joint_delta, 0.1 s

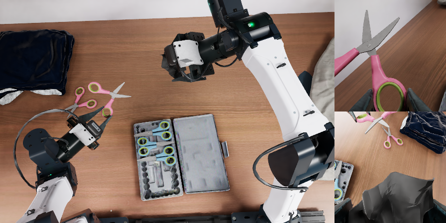R joints 19 112 116 -69 -45 -84, 382 6 289, 5 77 -64, 91 23 35, 68. L joints 19 72 14 43 63 38, 300 197 181, 72 -69 -12, -67 -63 -40, 30. Camera 29 33 896, 36 -1 -93, -4 -100 0

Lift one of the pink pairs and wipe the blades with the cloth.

R465508444510441516460 L556431517270524688470
